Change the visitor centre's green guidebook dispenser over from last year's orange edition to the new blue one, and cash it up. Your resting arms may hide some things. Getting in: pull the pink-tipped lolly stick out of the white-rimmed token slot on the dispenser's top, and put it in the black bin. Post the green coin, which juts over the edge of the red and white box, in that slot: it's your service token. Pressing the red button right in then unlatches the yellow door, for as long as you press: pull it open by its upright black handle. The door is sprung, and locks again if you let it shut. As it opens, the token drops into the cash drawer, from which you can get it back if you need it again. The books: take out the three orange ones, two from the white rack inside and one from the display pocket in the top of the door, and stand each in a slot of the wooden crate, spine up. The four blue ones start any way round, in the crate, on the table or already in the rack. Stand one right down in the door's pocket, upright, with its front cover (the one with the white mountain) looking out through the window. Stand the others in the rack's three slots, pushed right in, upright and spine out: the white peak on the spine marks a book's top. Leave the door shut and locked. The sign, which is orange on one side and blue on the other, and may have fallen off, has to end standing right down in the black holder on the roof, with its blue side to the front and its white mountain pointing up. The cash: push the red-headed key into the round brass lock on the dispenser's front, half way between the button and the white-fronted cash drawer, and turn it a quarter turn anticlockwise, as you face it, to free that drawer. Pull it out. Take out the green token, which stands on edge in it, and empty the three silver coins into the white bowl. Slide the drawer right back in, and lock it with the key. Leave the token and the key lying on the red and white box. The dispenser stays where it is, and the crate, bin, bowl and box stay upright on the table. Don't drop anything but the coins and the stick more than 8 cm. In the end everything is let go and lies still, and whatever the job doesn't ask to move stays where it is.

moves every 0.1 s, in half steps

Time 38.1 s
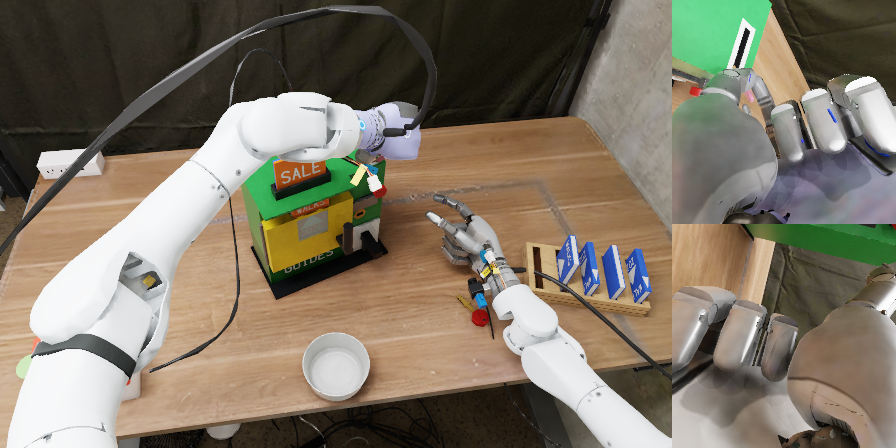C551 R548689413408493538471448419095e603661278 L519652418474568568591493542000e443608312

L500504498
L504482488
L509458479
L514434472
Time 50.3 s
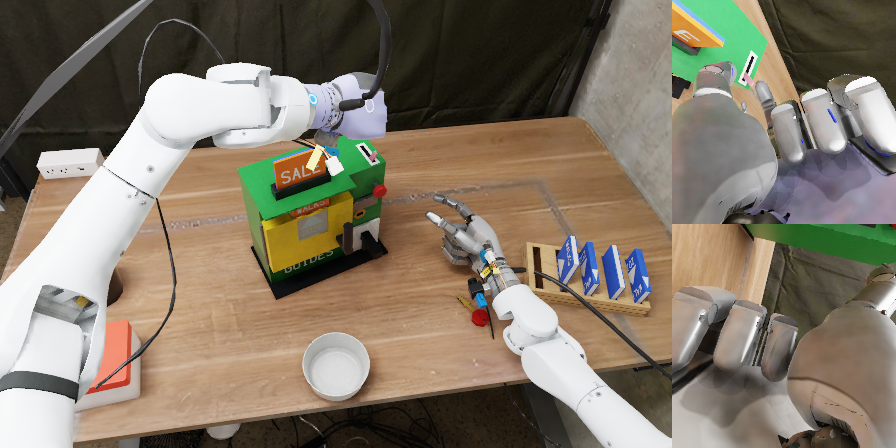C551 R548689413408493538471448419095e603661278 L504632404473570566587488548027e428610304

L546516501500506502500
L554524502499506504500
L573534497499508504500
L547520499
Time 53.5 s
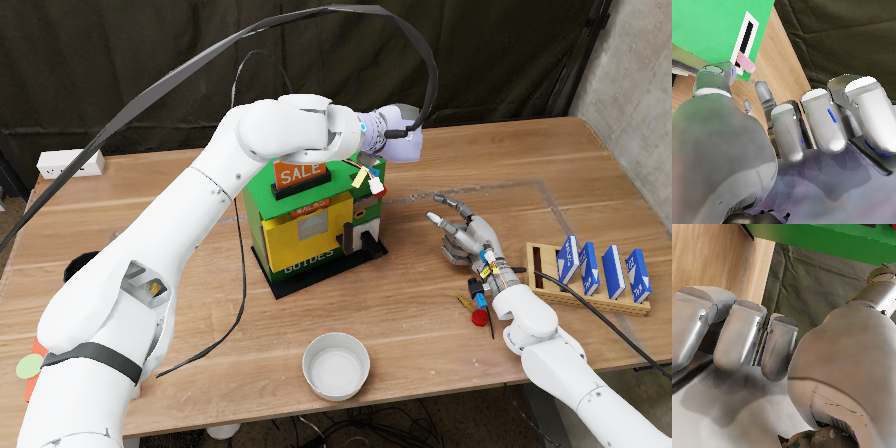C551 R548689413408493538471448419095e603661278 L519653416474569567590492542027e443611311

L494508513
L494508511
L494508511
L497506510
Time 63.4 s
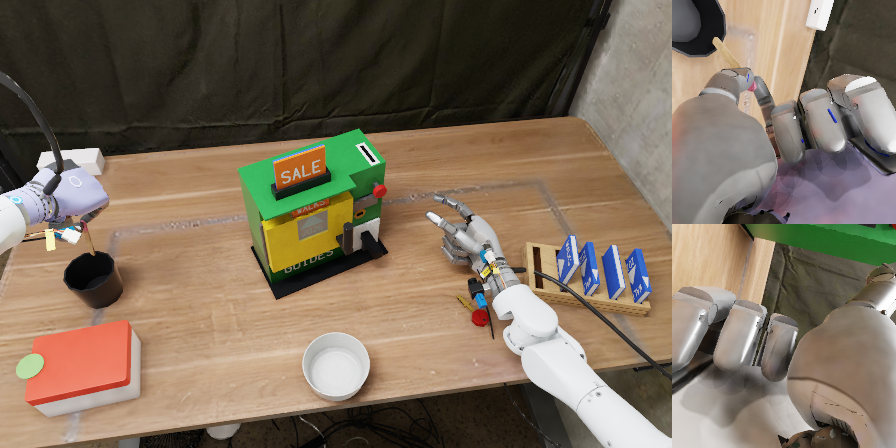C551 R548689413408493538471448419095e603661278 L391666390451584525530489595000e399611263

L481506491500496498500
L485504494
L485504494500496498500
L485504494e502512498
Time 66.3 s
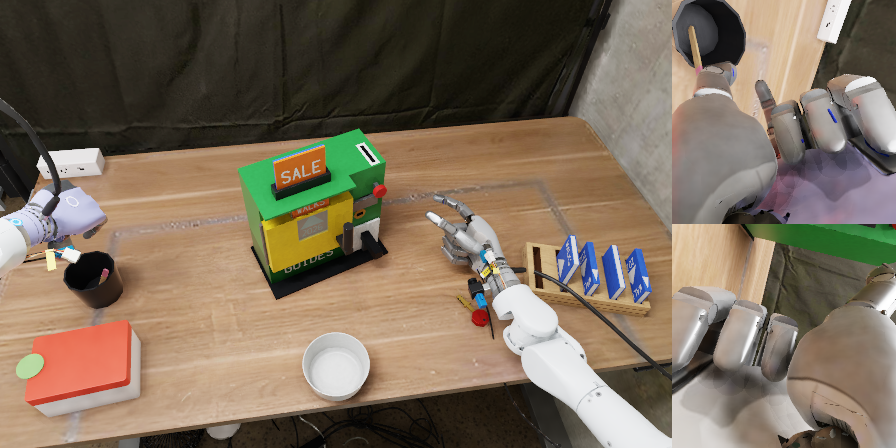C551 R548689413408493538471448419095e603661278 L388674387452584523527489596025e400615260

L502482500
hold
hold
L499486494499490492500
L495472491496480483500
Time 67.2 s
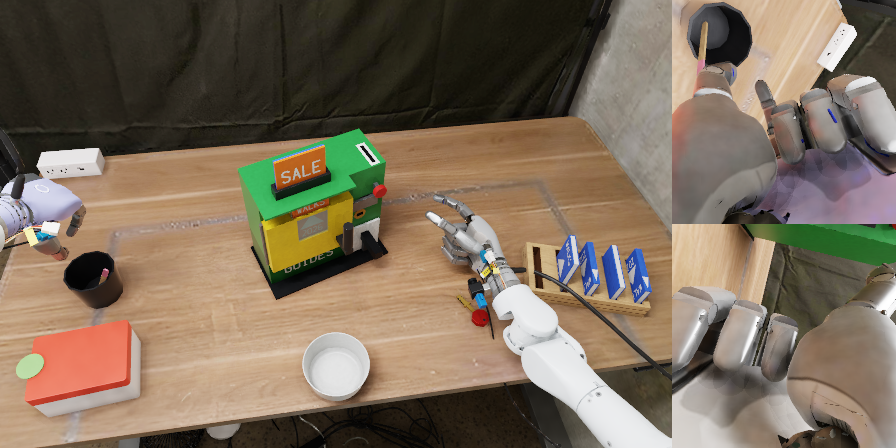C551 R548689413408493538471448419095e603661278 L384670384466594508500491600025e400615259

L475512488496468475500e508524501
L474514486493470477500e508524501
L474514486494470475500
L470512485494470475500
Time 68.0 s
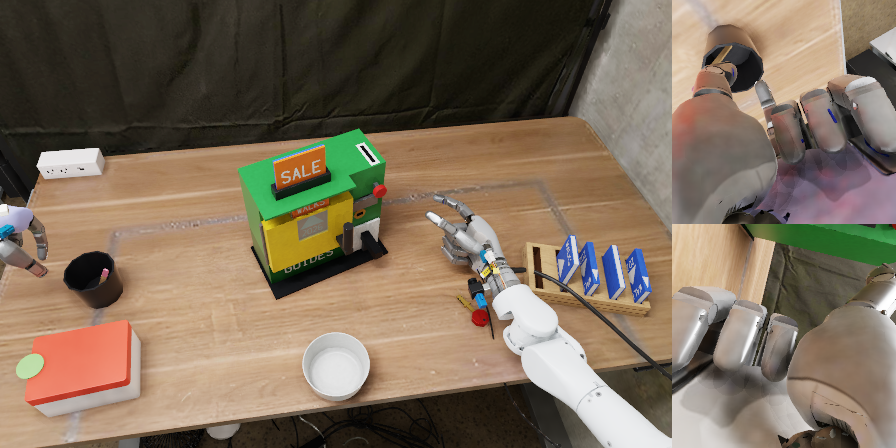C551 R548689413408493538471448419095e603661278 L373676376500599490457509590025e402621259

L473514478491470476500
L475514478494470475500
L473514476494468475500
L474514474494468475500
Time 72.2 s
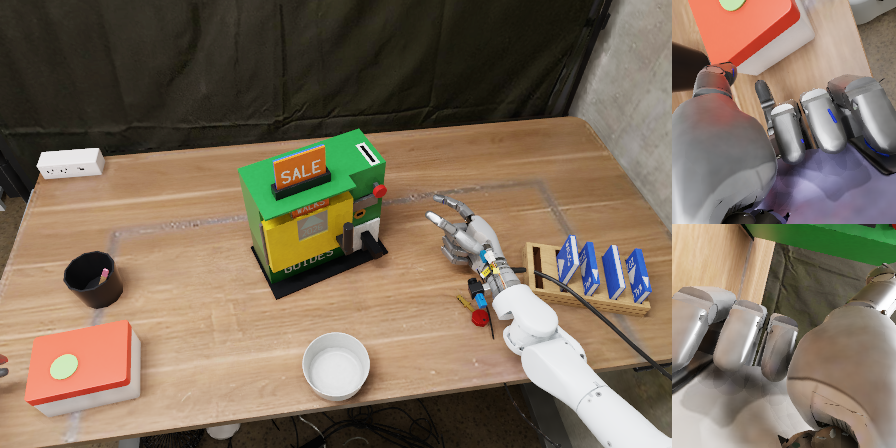C551 R548689413408493538471448419095e603661278 L363695339584541536461591488024e402623255

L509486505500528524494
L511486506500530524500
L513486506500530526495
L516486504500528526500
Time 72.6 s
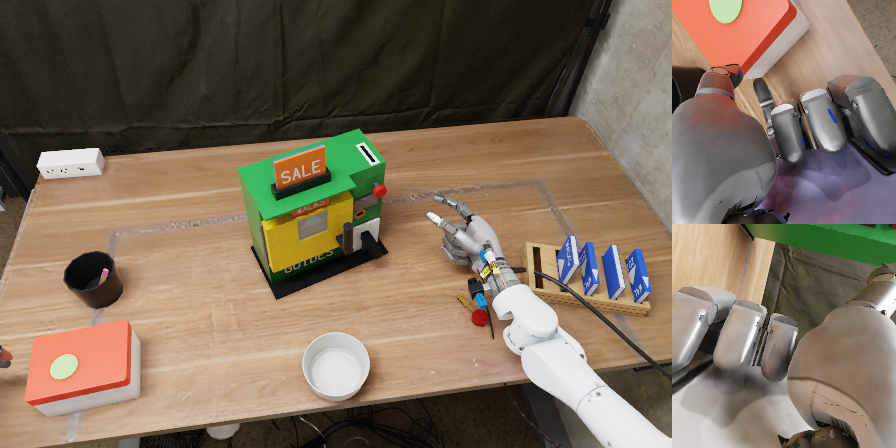C551 R548689413408493538471448419095e603661278 L366692341581555519444583498015e401622250

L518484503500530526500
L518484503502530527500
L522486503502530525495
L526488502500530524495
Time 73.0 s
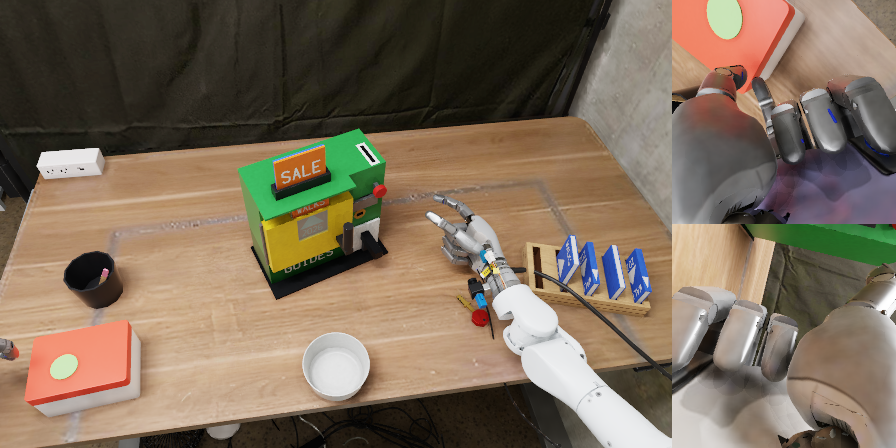C551 R548689413408493538471448419095e603661278 L370689342573568504432572512007e400621245

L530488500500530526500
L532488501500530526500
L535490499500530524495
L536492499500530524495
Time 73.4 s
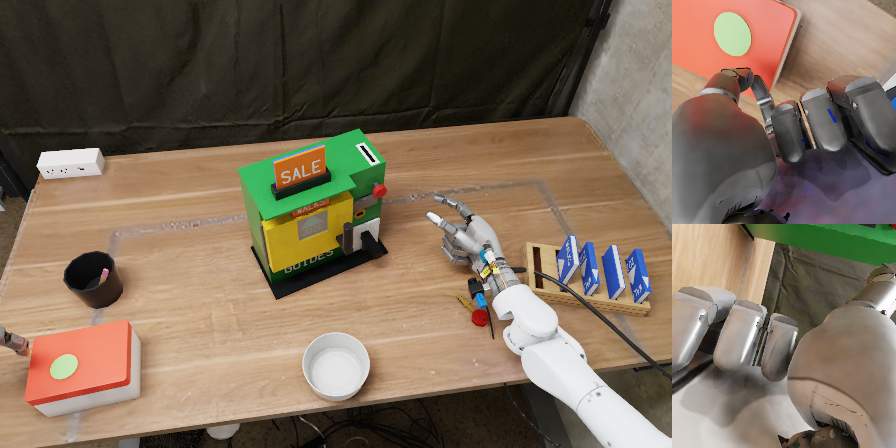C551 R548689413408493538471448419095e603661278 L376687342561579492425561525000e399618241

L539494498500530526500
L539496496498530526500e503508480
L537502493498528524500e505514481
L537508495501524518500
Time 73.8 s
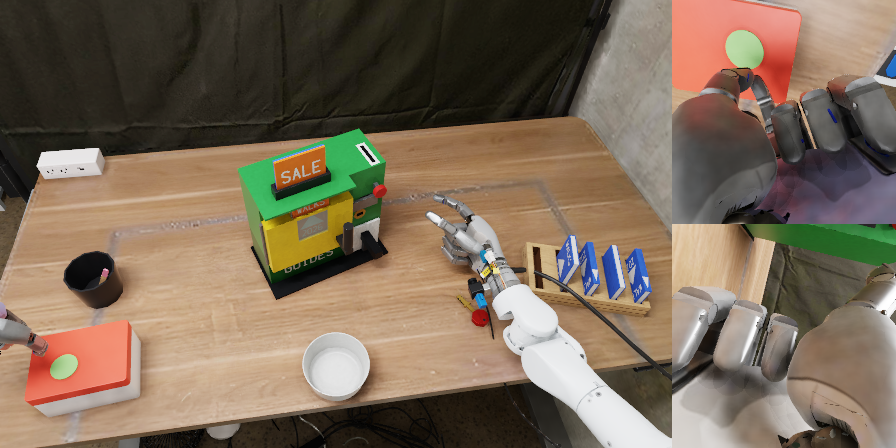C551 R548689413408493538471448419095e603661278 L383686342543588481422547540000e399618237

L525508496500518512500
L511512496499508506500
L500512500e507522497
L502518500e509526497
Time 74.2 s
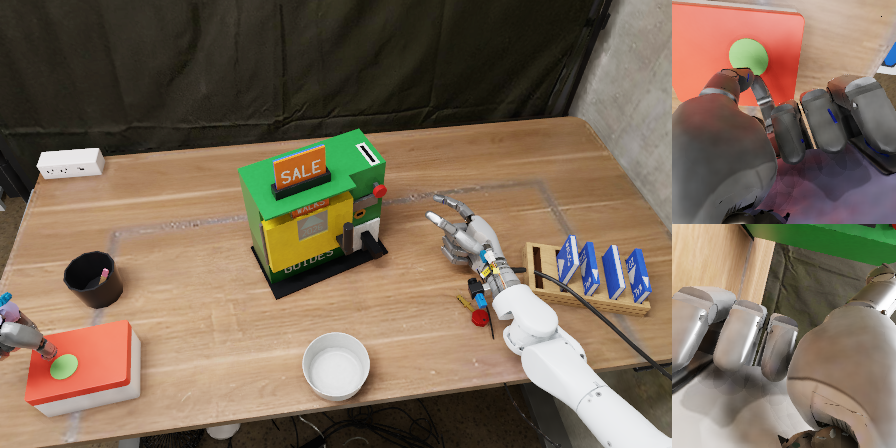C551 R548689413408493538471448419095e603661278 L386688341536591478422543546000e400620235

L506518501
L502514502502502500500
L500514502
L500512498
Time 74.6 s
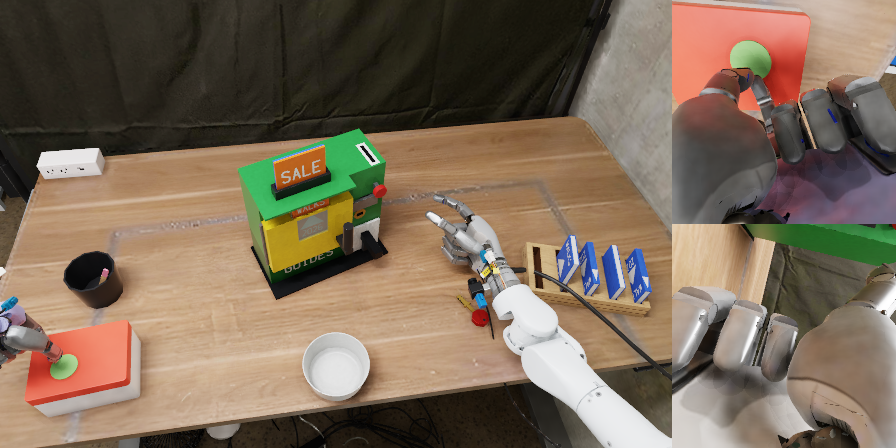C551 R548689413408493538471448419095e603661278 L386691342536591479423542547000e401623235

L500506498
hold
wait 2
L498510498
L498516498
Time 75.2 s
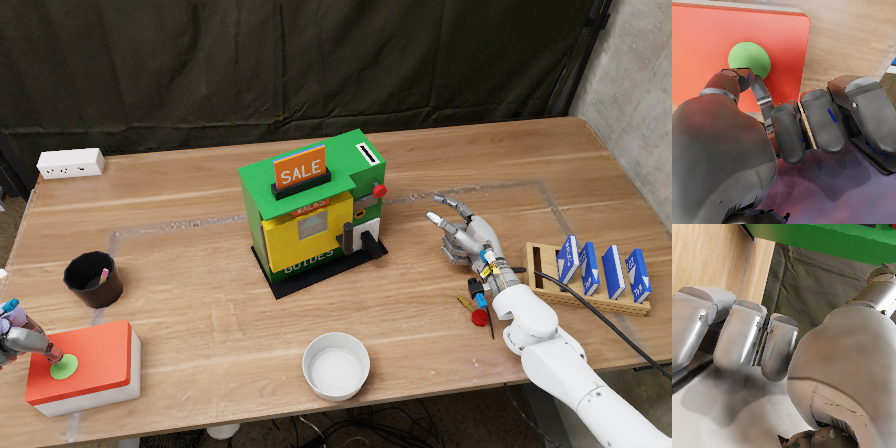C551 R548689413408493538471448419095e603661278 L386692341536591479423542547000e401623235

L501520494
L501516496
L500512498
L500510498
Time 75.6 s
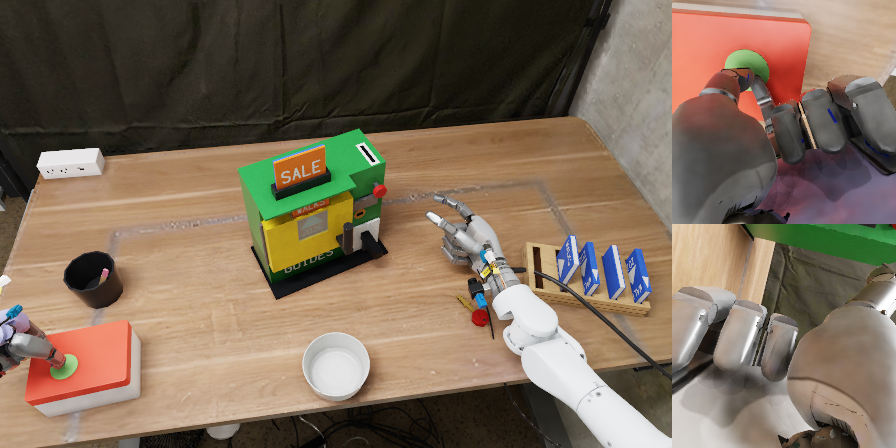C551 R548689413408493538471448419095e603661278 L386695341536591478423542547000e401624235

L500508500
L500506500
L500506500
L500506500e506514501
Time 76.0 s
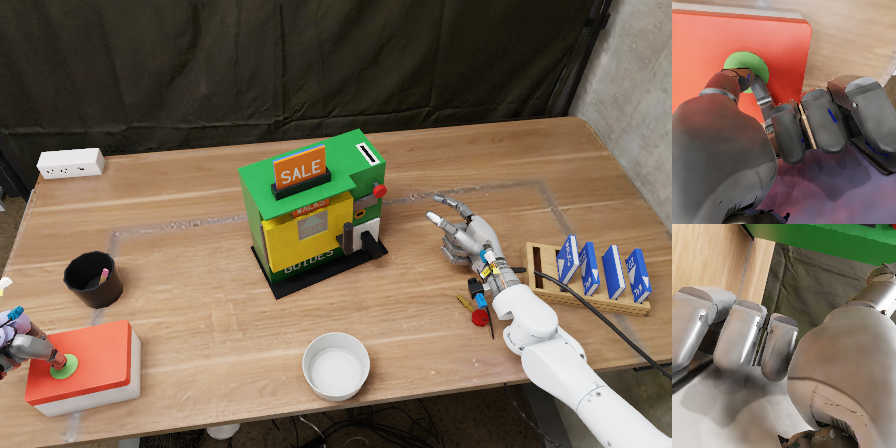C551 R548689413408493538471448419095e603661278 L386696341536591479423542547000e401625235

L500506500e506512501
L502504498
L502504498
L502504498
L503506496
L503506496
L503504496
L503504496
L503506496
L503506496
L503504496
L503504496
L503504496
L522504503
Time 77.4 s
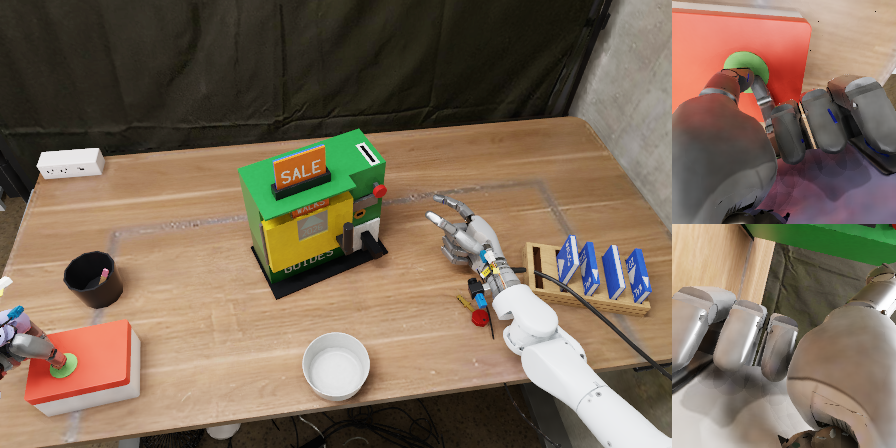C551 R548689413408493538471448419095e603661278 L386696341536591479422541547000e402626235

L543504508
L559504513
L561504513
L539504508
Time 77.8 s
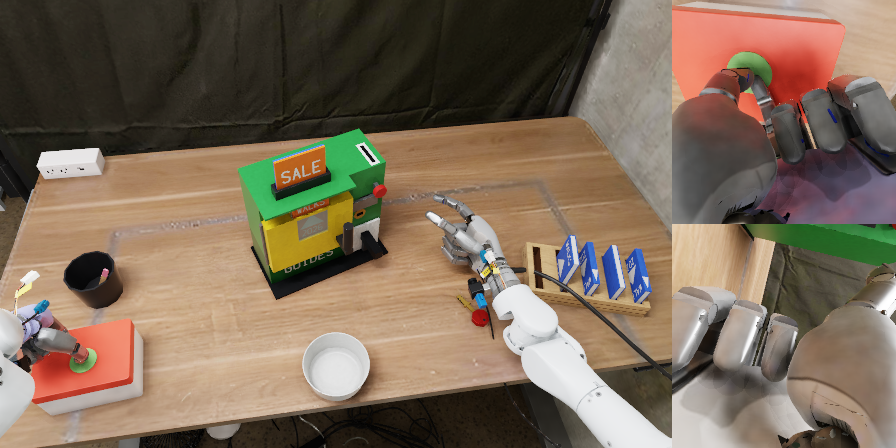C551 R548689413408493538471448419095e603661278 L395696344536591479422541547000e402627237

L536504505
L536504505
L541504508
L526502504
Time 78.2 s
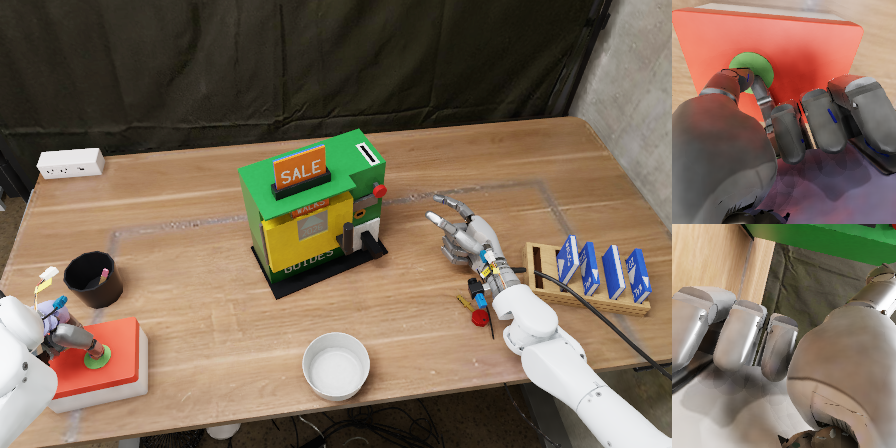C551 R548689413408493538471448419095e603661278 L400696345536591479422541547000e403628239

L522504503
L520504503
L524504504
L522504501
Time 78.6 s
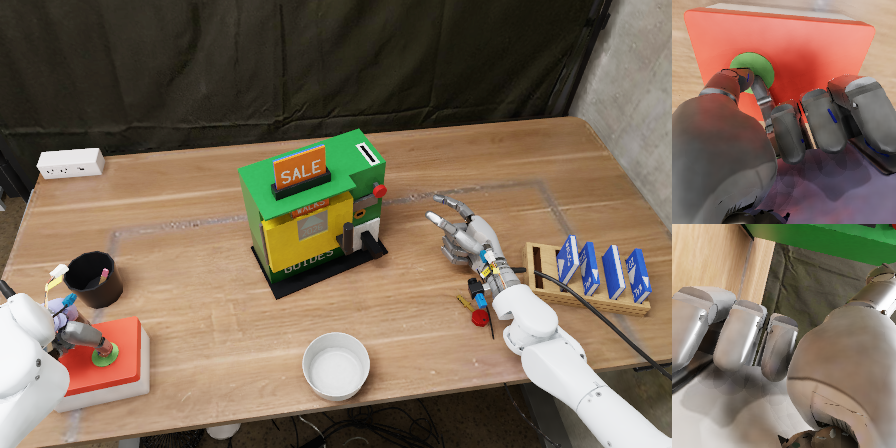C551 R548689413408493538471448419095e603661278 L403696346536591479422541547000e403629240

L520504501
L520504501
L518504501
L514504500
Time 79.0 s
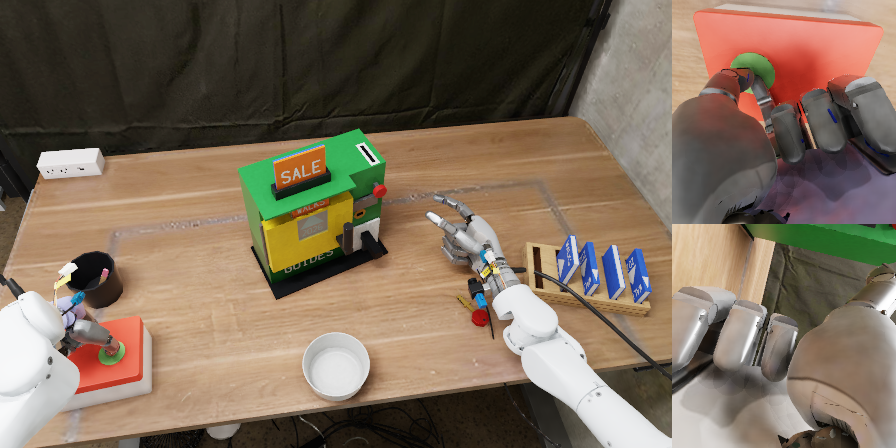C551 R548689413408493538471448419095e603661278 L406696347536591479422541547000e403629241

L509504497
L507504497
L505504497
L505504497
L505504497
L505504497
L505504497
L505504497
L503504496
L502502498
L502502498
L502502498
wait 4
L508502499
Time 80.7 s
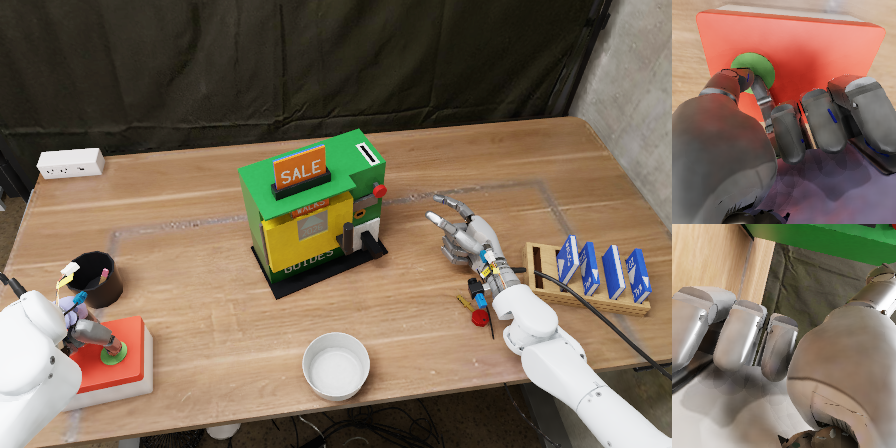C551 R548689413408493538471448419095e603661278 L406696347536591479422542547000e403629242

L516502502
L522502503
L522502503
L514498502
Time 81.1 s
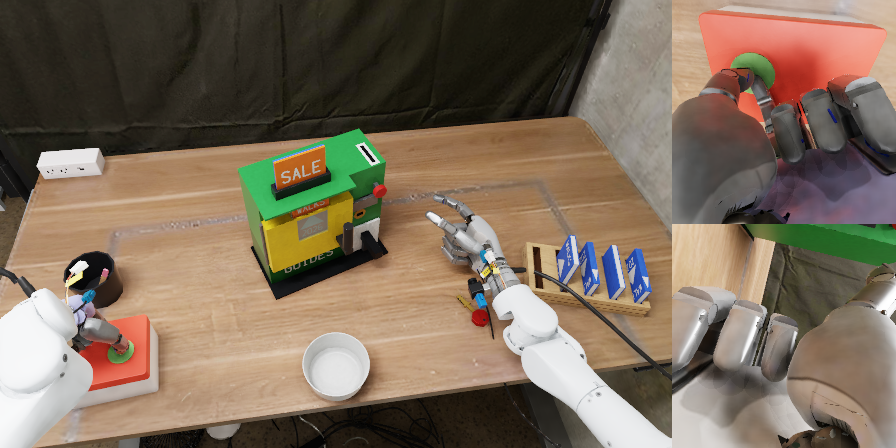C551 R548689413408493538471448419095e603661278 L410696347536591479422542547000e403630243

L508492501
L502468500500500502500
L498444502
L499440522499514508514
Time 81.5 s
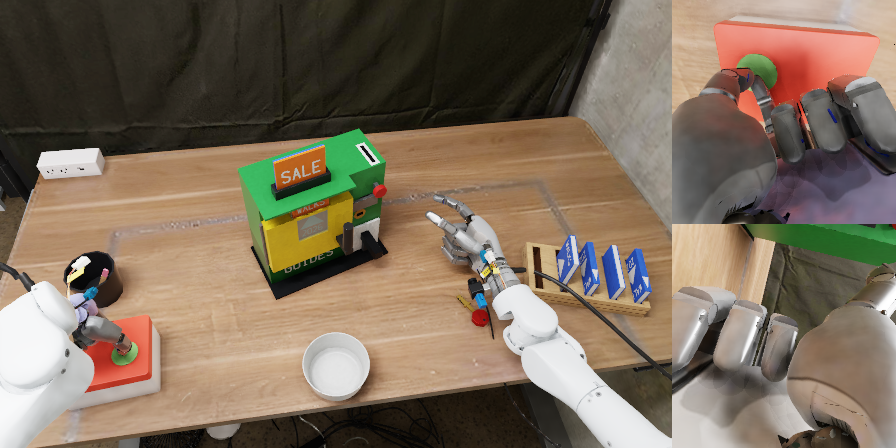C551 R548689413408493538471448419095e603661278 L412692346536590475424544547001e402627245

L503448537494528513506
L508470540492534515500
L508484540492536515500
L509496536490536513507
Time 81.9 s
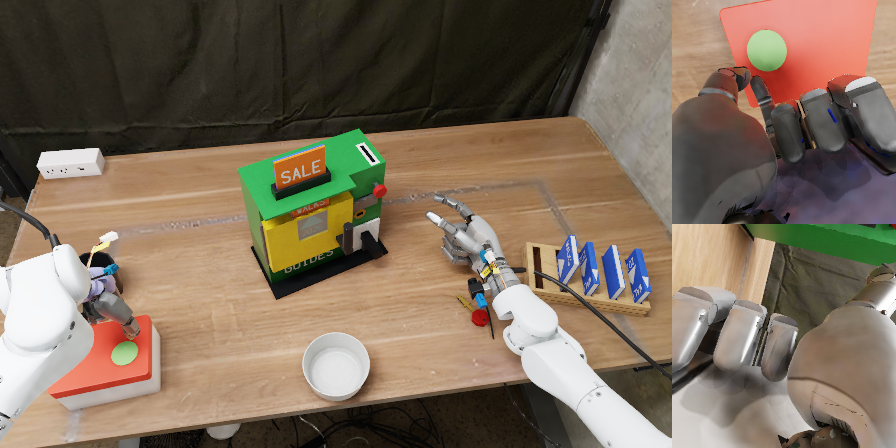C551 R548689413408493538471448419095e603661278 L415689351522589460433543561004e401622253

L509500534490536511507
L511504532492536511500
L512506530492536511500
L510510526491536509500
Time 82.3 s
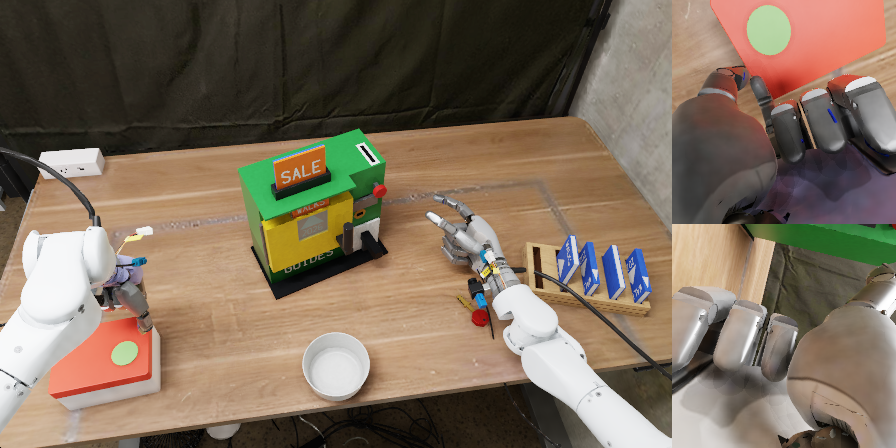C551 R548689413408493538471448419095e603661278 L419692354504586449448546572005e403623261

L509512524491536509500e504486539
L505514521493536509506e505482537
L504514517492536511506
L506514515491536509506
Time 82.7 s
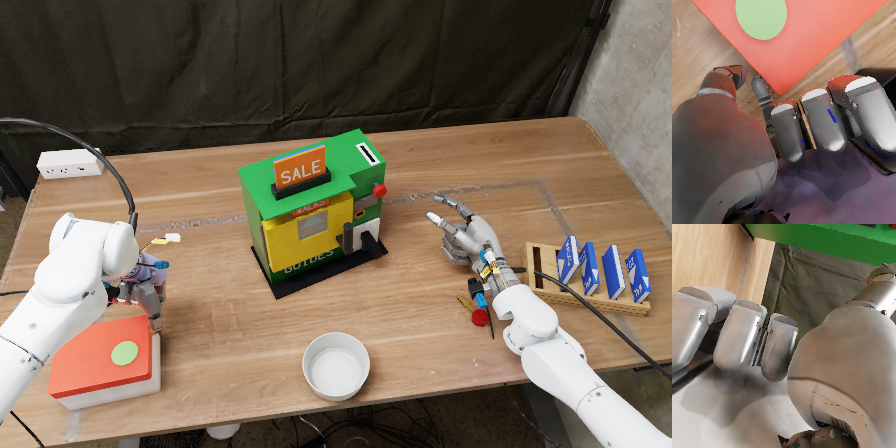C551 R548689413408493538471448419095e603661278 L421697356485581443466550580011e405621268

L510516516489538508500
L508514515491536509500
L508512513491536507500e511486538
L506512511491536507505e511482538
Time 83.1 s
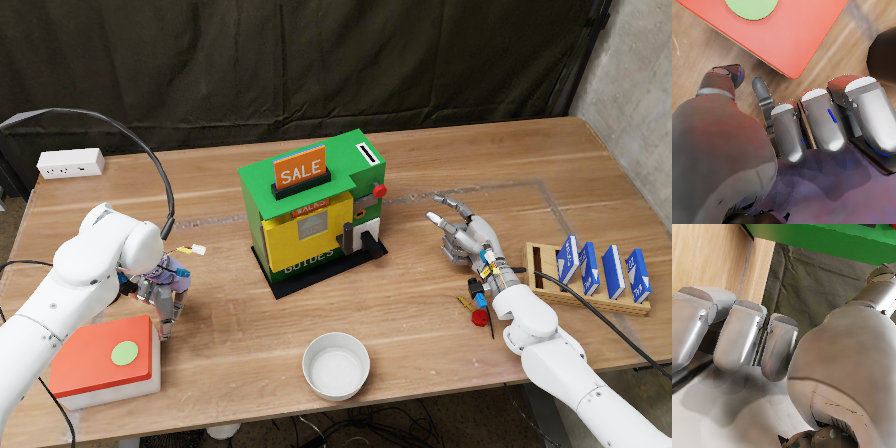C551 R548689413408493538471448419095e603661278 L424702356466574442485557581014e408621275

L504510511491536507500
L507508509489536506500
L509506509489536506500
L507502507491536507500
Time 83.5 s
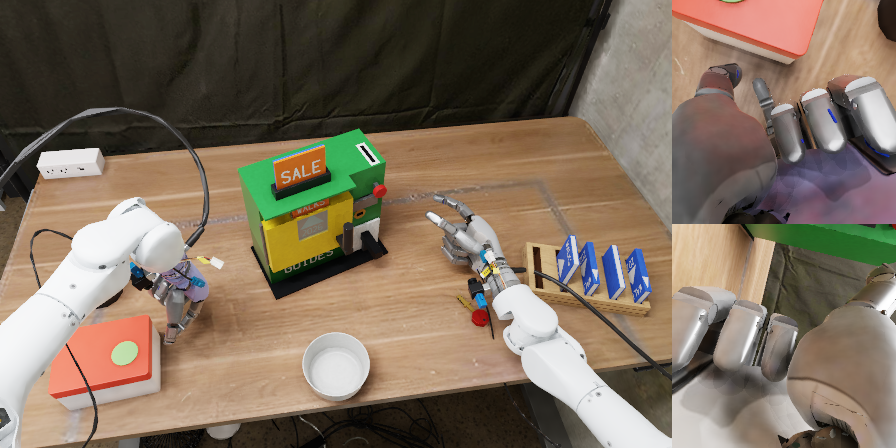C551 R548689413408493538471448419095e603661278 L426705356449567446503564577017e411620283

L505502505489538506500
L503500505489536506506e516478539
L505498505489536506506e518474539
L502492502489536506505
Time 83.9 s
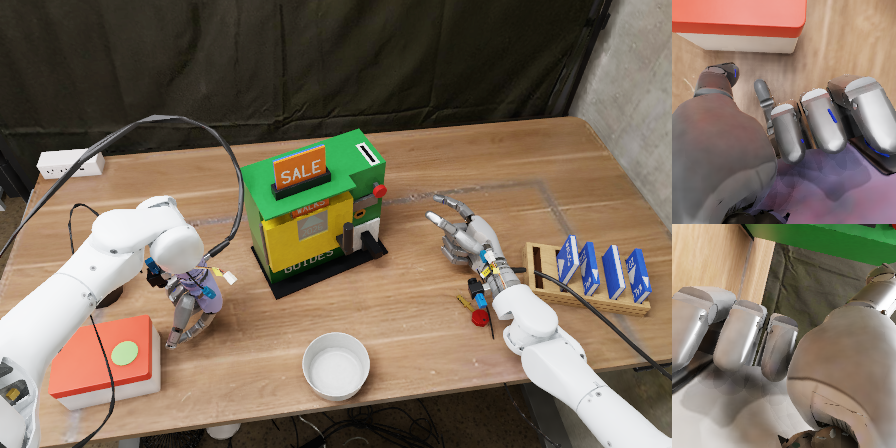C551 R548689413408493538471448419095e603661278 L428706354433560456520572567022e415618289

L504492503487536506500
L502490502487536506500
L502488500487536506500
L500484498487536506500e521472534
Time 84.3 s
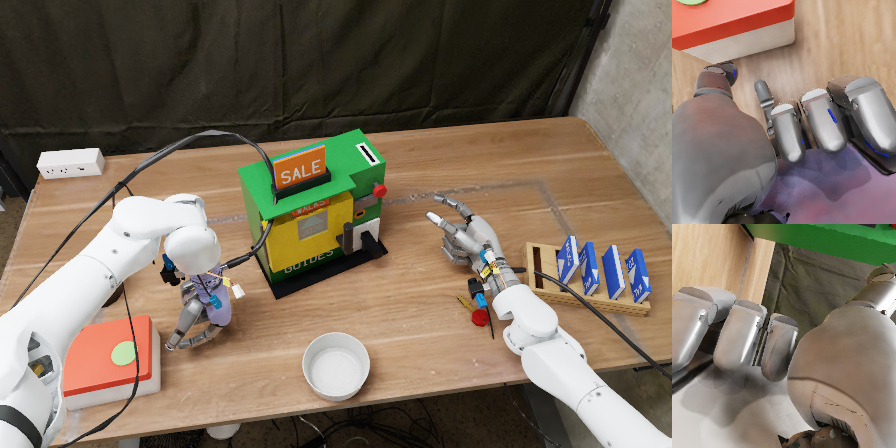C551 R548689413408493538471448419095e603661278 L429705352421552468532580551023e420616295

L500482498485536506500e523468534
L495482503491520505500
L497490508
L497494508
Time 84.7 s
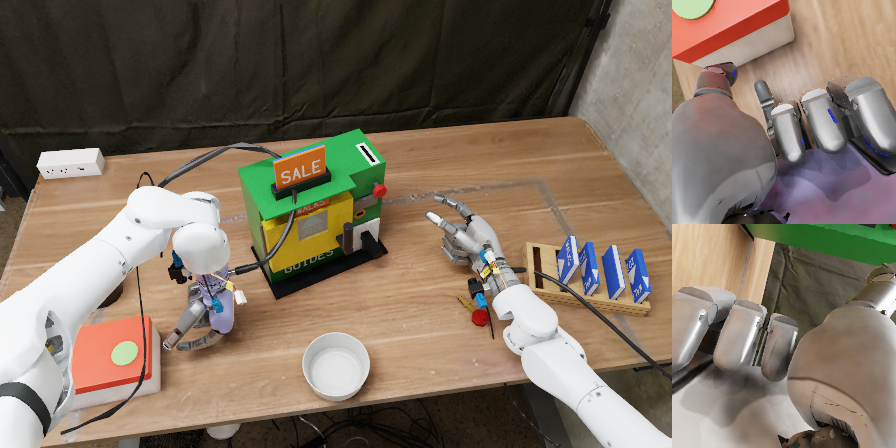C551 R548689413408493538471448419095e603661278 L428704352416549475536583542023e423613299

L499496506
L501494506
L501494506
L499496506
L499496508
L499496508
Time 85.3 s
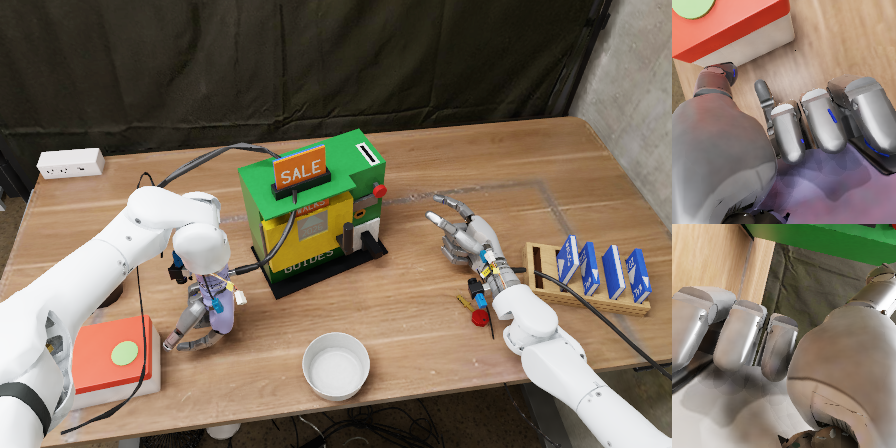C551 R548689413408493538471448419095e603661278 L428704351416548475536583542023e423613299

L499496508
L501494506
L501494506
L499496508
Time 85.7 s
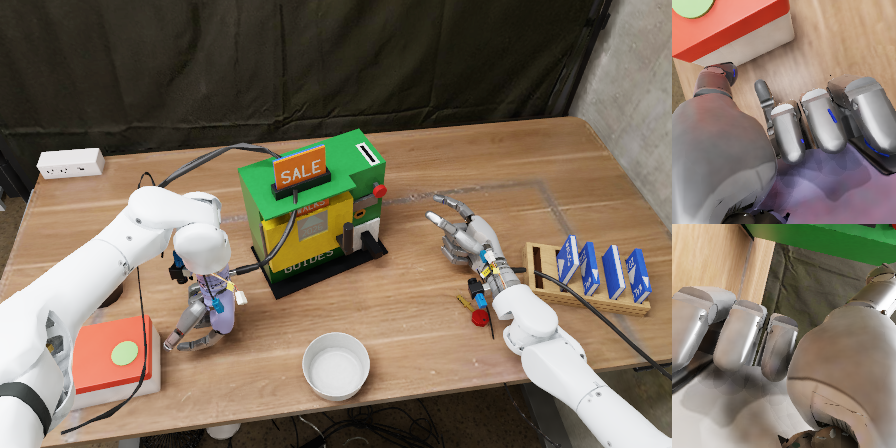C551 R548689413408493538471448419095e603661278 L428704351416548475536583542023e423612299

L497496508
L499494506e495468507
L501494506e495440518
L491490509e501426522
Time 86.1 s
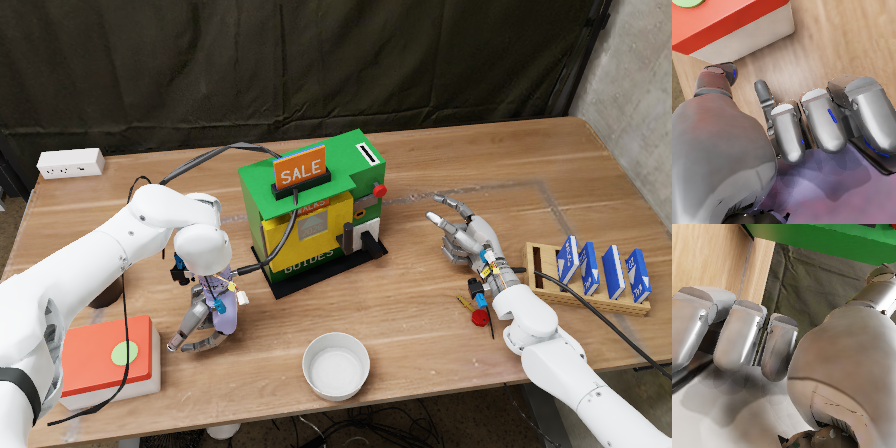C551 R548689413408493538471448419095e603661278 L430705351417550474537583542023e423606301

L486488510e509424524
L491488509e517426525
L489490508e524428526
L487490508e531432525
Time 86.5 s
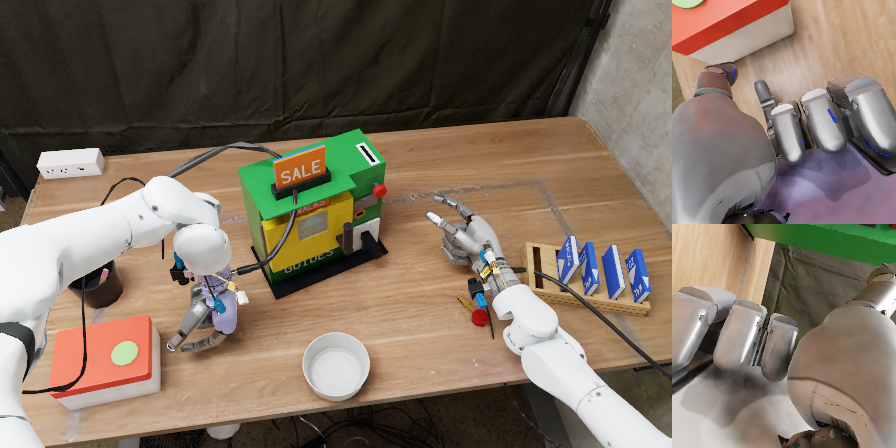C551 R548689413408493538471448419095e603661278 L430705351417550474537583542023e427593306

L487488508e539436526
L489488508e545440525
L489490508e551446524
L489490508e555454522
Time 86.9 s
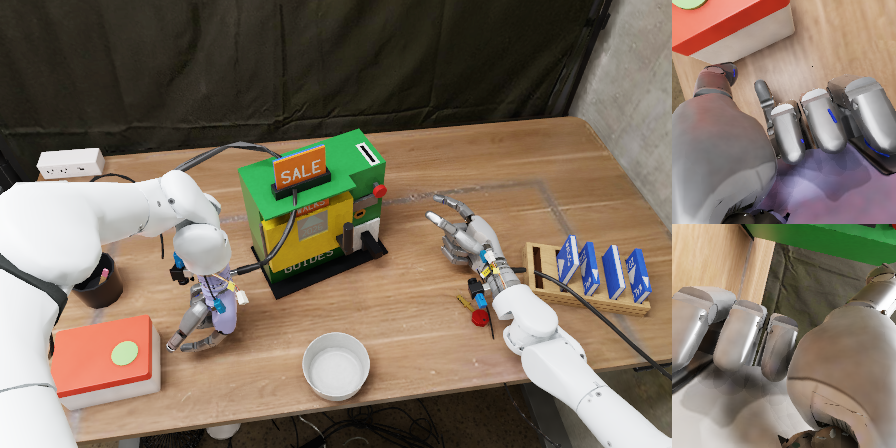C551 R548689413408493538471448419095e603661278 L430704351417550474537583543023e436583311

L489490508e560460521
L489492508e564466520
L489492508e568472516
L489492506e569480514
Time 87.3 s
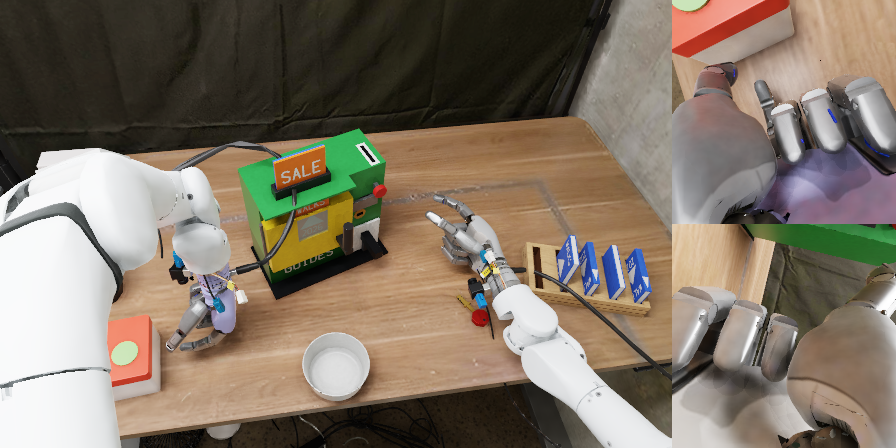C551 R548689413408493538471448419095e603661278 L429704352417550474537583543023e448577315

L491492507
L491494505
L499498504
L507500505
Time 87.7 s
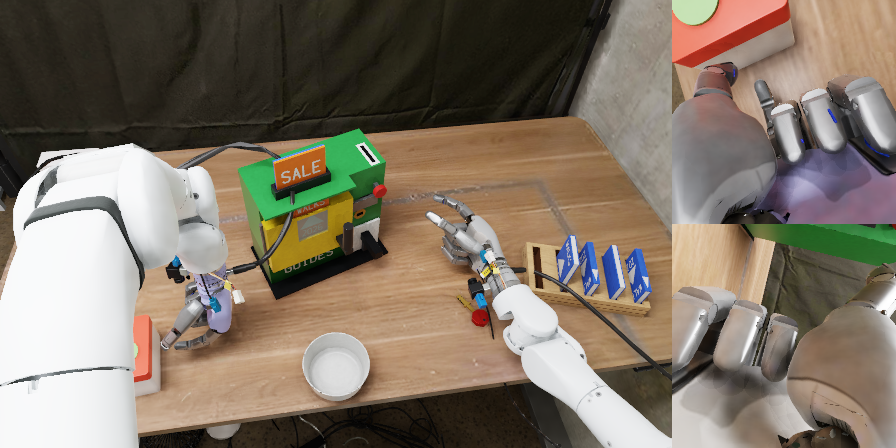C551 R548689413408493538471448419095e603661278 L427703352416548475535583543023e453576316

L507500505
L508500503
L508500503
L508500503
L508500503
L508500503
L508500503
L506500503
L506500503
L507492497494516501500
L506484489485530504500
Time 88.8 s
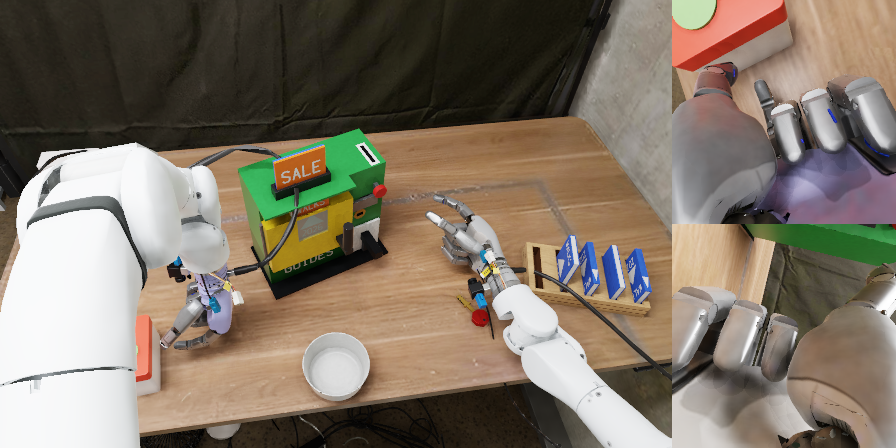C551 R548689413408493538471448419095e603661278 L427702351414547480537585538023e453576316

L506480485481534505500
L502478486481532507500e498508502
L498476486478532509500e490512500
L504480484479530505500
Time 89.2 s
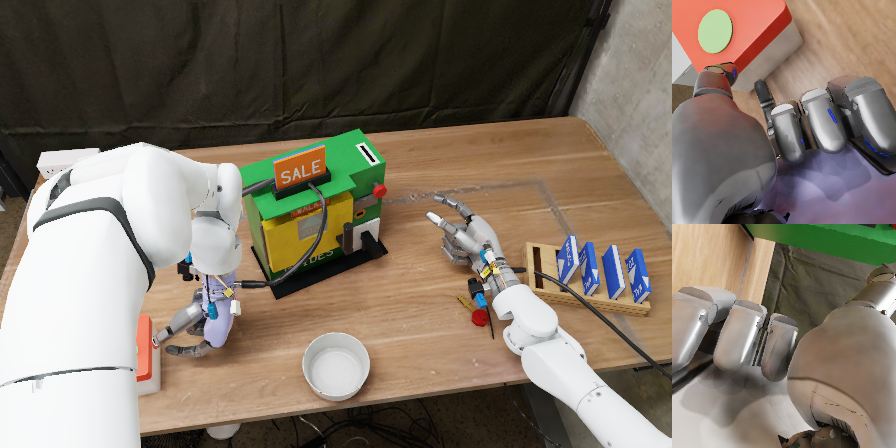C551 R548689413408493538471448419095e603661278 L426697348408539494538591516023e455577316

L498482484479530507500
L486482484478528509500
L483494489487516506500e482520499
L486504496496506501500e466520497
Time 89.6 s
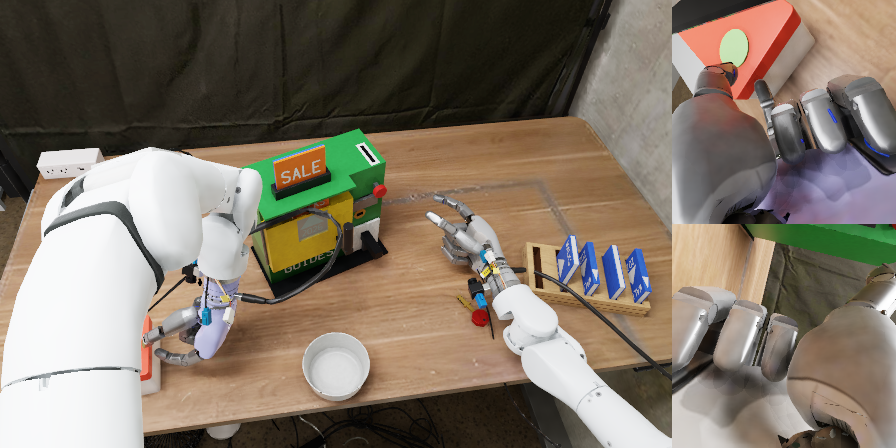C551 R548689413408493538471448419095e603661278 L422694346406533505533594500024e456579317

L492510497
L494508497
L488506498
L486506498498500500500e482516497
